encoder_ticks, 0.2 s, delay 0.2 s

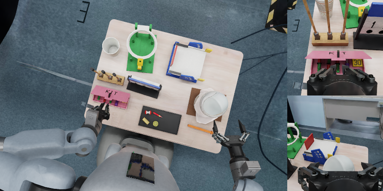R joints -117 72 70 137 26 -30 -31, 301 -323 276, 79 23 -57, 27 -96 -1, 103. L joints 67 -18 31 -138 -78 3 -64, 228 220 122, 49 0 -87, 0 -100 0, 16. Camera 273 36 1138, 4 1 -100, 26 -97 0
719,2862,2842,3602,2340,1706,1693,103,2807,1840,2400,474,1160,2082,1324,16

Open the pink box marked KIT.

719,2862,2842,3602,2340,1706,1693,103,2846,1817,2436,526,1286,2007,1351,16
